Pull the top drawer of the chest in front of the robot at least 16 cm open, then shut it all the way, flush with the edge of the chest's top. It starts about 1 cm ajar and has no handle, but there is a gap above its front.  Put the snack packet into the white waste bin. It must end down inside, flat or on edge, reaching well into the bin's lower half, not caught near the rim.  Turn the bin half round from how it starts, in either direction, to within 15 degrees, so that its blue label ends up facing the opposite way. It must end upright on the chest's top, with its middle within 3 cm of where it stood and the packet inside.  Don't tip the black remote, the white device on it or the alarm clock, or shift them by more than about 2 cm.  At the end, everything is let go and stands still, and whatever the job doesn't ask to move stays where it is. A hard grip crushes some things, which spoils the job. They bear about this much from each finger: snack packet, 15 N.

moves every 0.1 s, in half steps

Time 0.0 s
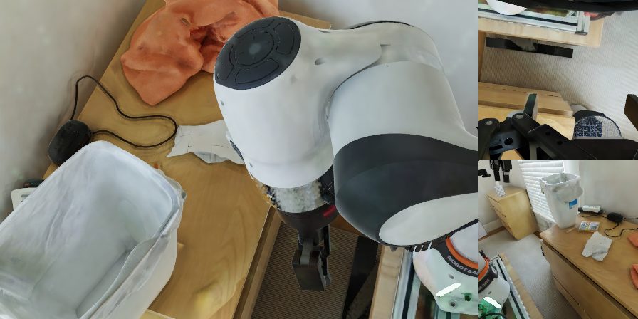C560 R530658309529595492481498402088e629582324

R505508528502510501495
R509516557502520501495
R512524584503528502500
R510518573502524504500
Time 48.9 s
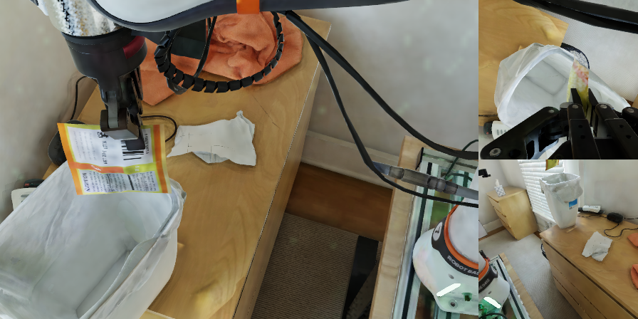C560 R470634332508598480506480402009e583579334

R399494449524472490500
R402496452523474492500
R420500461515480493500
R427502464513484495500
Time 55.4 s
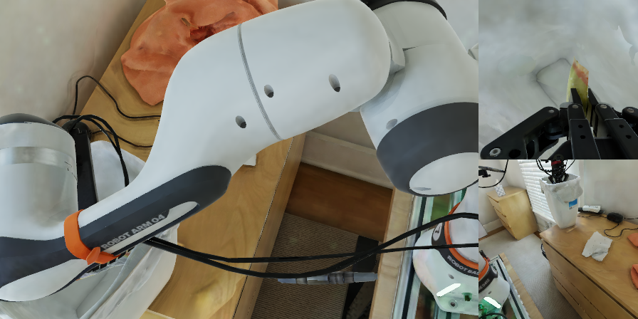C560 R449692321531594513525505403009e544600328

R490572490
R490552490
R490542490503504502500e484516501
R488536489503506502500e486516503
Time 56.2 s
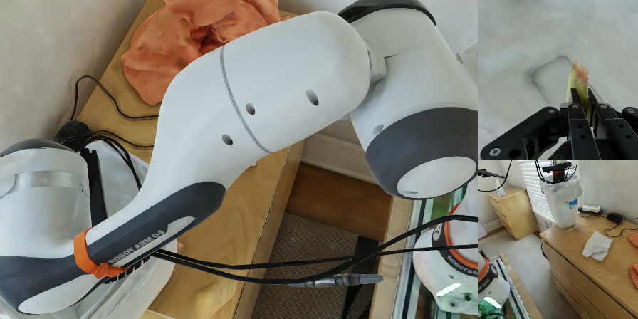C560 R450703321531594513525505403009e542602329

R487524494
R487526491
R487528491
R487524491
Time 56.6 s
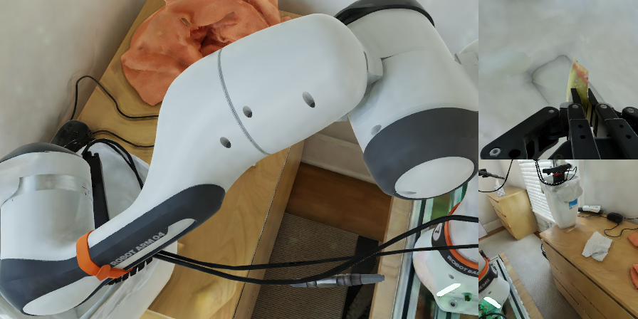C560 R450706321531594513525505403009e541603329

R487518491
R486512493
R486510493503504502523
R487508494502504501523
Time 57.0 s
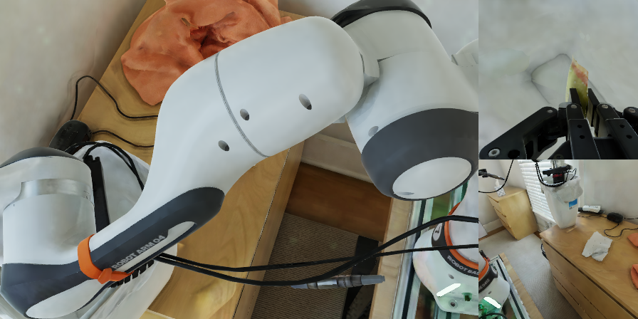C560 R450707320531594514524506403016e541603329

R489506495502502501521
R490502498500502500511
R491500499
R494498501
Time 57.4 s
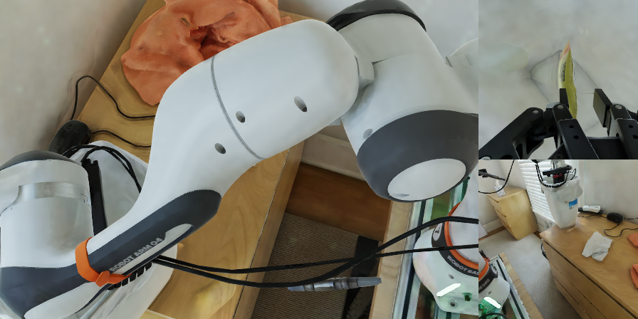C560 R448708320530594514523507403032e540604329

hold
hold
R506498499
R508498498
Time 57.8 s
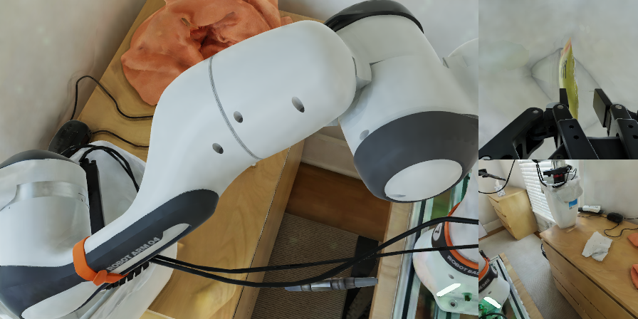C560 R447708320530594514522507403032e539605329

R507498500
R506498499
R504498501
hold
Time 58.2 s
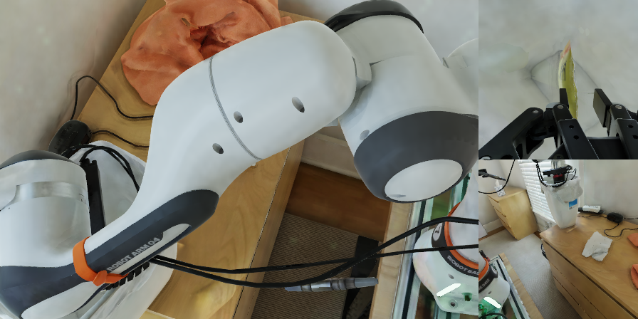C560 R448708320531594514522507403032e540605329

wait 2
R496450502497490508505
R491404503495480514505
R488360506494470520509
R489332509491464523500
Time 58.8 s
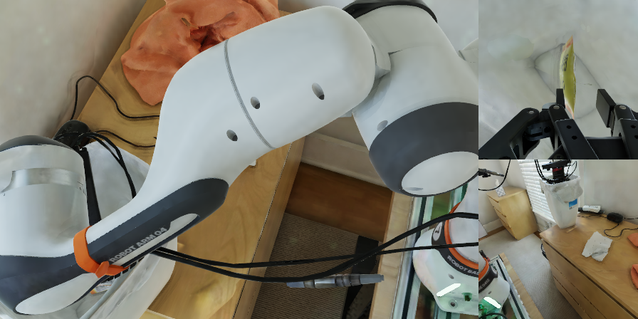C560 R445697319524596513530506405040e544601329

R495326514491462523508
R501332516491462523500
R499360519492462521507
R492384521491462520500
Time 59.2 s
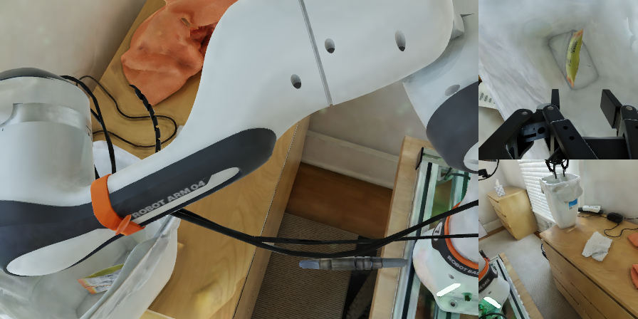C560 R442671321509599513546507411048e553592330

R481424528486456513500
R467456533482452505500
R452486535478452500500
R444504532477456498500
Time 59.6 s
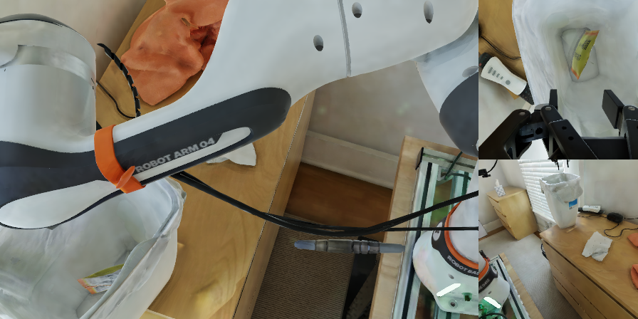C560 R438662327504600509564505423050e555591333

R442514523478460497500
R454514510482472497500
R459512503485476497500
R464506499487480498500
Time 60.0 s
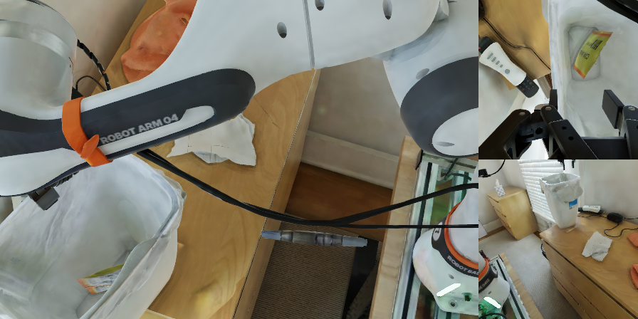C560 R433664332505600504574499433050e549595335

R467504499486480500500
R468504500486482500500
R470504501487484501500
R473504501488486499500
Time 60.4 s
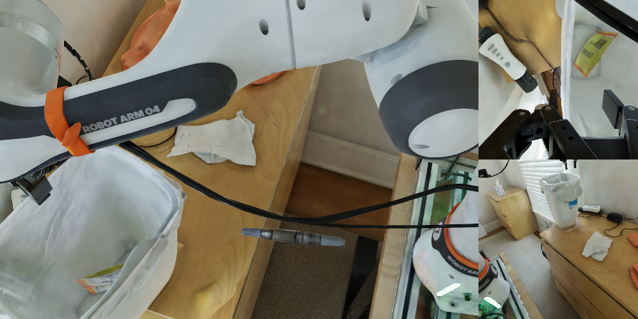C560 R430664333505600501579497438050e546598337

R473504501488486499500
R475504497488486499500
R479504495490490500500
R483502493492492502500
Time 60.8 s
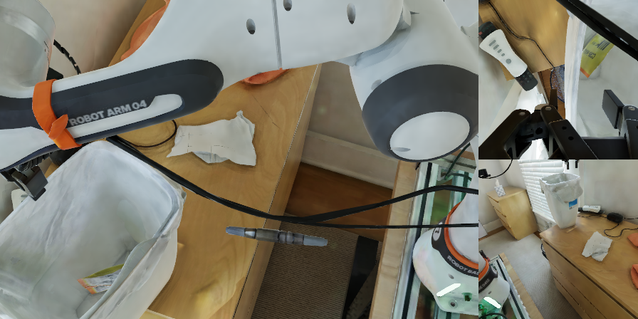C560 R428665335506600500581495442050e543601337

R487502491492496502500
R491500489492496502500
R492500490492496502500
R492500490492496502500
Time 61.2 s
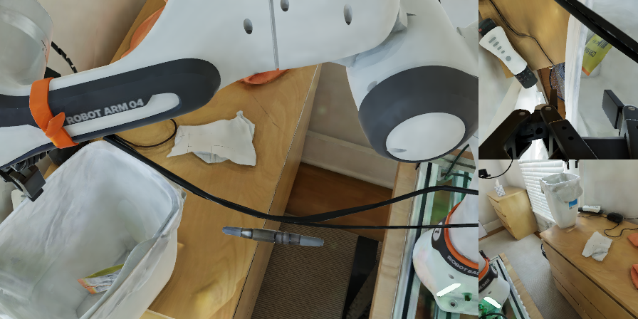C560 R427665334506600498582494443050e543602338

R493500493494498501500
R493502495
R497502498
hold
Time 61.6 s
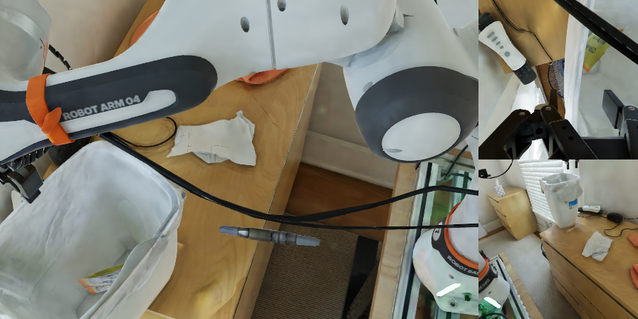C560 R426665333506600496582493444050e542602338

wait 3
R503522499
R504542498
R504554498
R501548498
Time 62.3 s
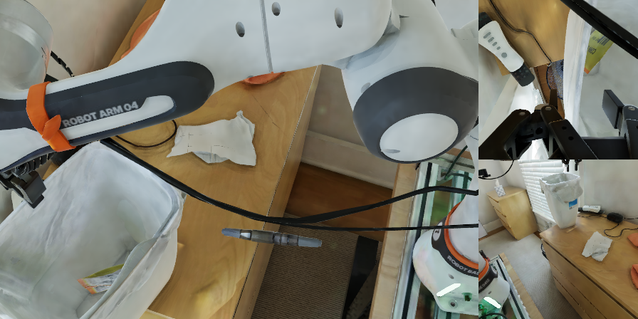C560 R426669333507600496583492444050e542603338

R503544499
R503536499
R504532501
R504530501
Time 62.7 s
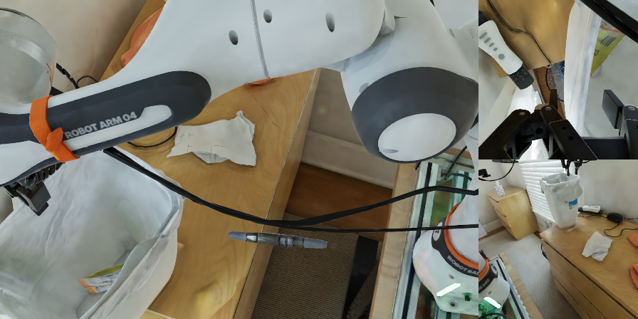C560 R426674333507600496583492444050e541603338

R504528501
R504526501
R504524501
R504522501
